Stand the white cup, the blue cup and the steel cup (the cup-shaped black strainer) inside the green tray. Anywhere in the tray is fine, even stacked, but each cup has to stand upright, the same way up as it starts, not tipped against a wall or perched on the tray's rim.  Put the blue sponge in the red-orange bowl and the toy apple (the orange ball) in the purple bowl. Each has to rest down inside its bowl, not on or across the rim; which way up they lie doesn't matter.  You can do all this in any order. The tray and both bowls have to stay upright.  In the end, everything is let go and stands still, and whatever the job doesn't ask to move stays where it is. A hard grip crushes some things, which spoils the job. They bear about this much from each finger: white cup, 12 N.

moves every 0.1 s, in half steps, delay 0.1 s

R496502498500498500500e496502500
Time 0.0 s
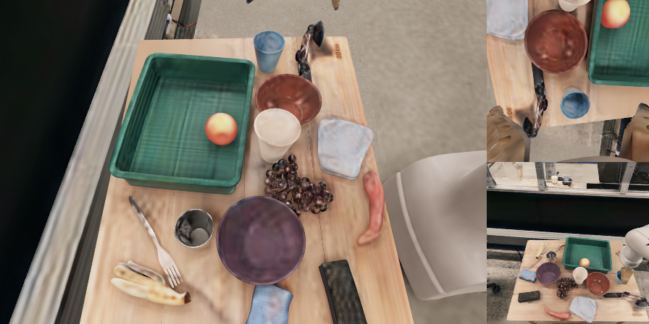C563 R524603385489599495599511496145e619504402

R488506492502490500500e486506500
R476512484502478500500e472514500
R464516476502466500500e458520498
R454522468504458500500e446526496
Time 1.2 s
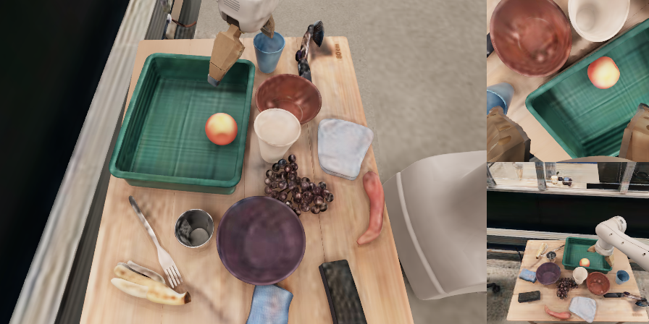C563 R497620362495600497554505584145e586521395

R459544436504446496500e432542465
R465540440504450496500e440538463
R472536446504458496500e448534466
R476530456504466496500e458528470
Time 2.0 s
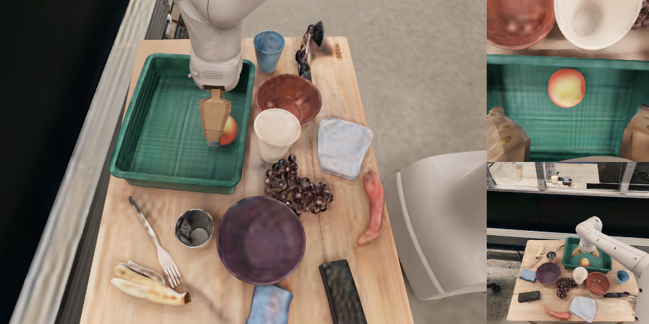C563 R488631346500600500508500600145e570532385

hold
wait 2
R498522500500500500490
R500544502500500500490
R502556504502500500481
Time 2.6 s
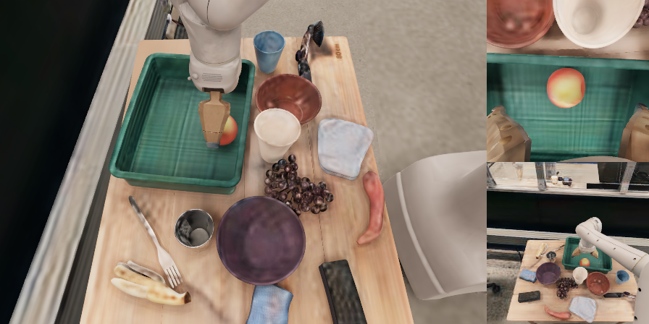C563 R487635346500600500508500600136e569534385

R504556504502500498481
R502552502500500498481
R500546500500500500481e488510494
R500538500500500500481e490506494
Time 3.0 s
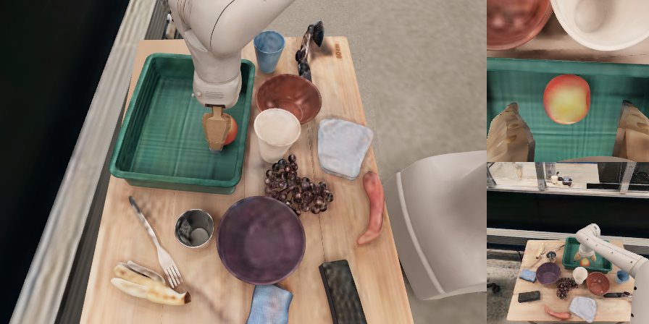C563 R487645347500600500508500600108e567538385

R504532500502500500487
R502528500500500500481
R502524500500500498484
R502514502500500500481
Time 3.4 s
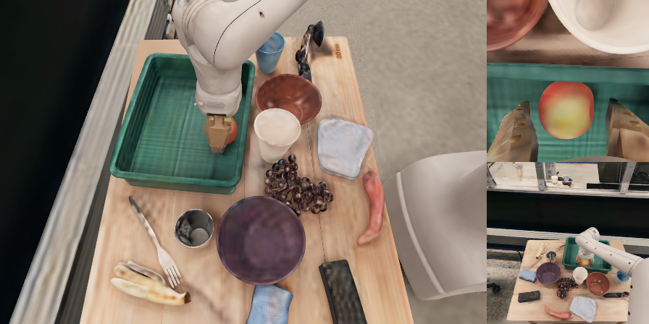C563 R487650347500600500508500600082e566540385

R500506500502500500481
R500502502502500500481
R500502502500500500481
R500500502500500500481
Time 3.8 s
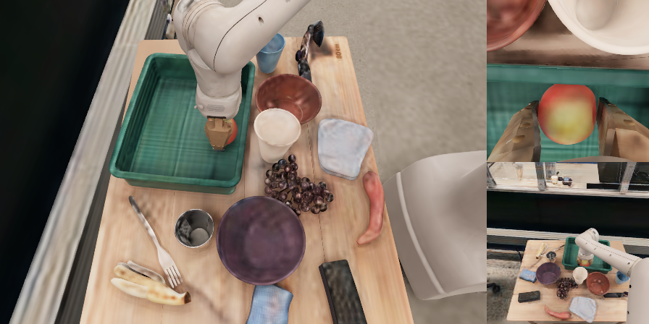C563 R487651347500600500508500600066e565541385

R500500500500500500490
R500500502500500500490
R502500502500500500490
R502482502
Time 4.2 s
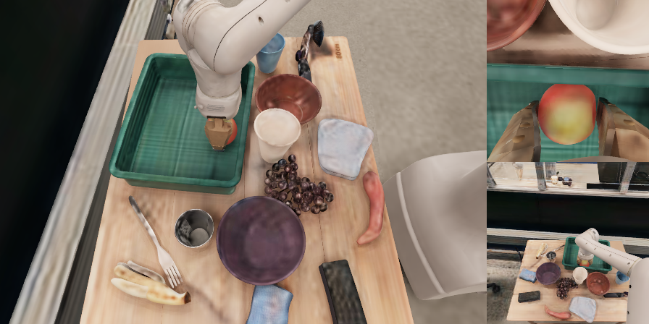C563 R487651347500600500508500600066e566540385

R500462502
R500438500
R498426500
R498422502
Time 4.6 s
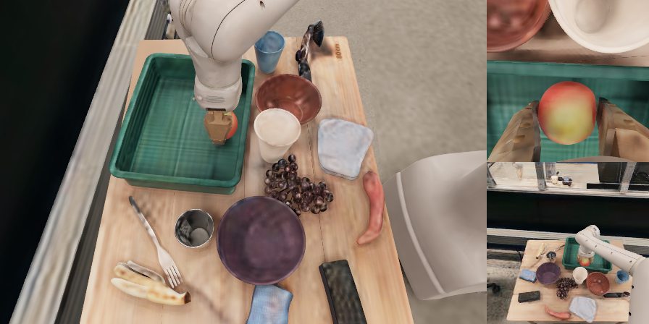C563 R488641346501600500508500600066e567535385

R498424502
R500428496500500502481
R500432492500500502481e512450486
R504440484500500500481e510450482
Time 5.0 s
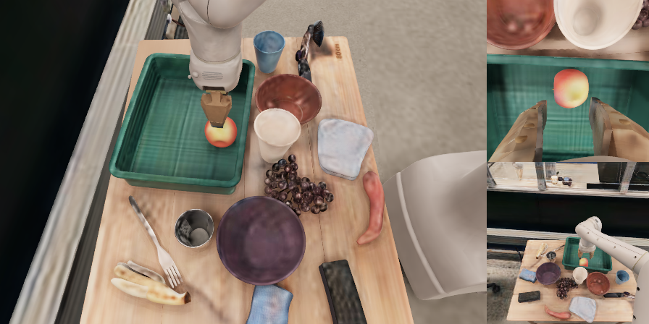C563 R488628346500600499508500600040e570529384

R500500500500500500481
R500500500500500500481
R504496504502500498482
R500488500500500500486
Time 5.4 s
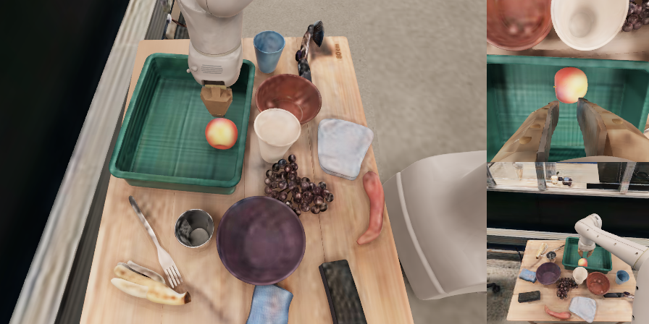C563 R488625345500600500508500600013e570525383

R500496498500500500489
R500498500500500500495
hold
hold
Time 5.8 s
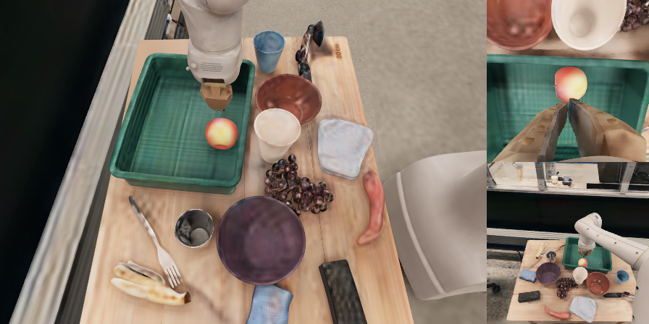C563 R488625345501600500508500600000e570525382

R500514496500494500540
R498528492500488502540
R500528492500490500540
R502524494500496500540
R500522496502498500540
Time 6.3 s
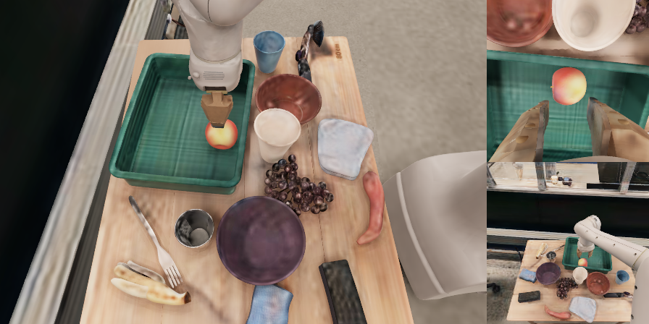C563 R487629344500600499502501600059e569526382

R502522498502498500531e492498492
R502518498500498500514e494496492
R502510500
R500508500
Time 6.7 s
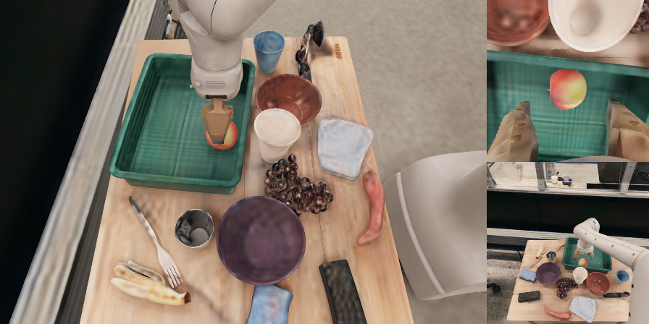C563 R488633343500600500502500600089e568527381

R502510500
R502512500
R502512500
R502510502
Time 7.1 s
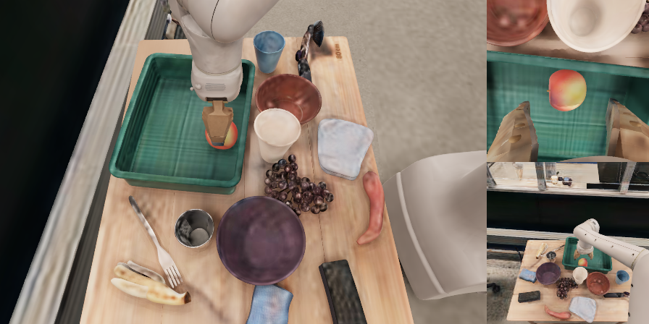C563 R488634343500600500501500600089e568527381

R502506502
hold
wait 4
R500520500
R500538500
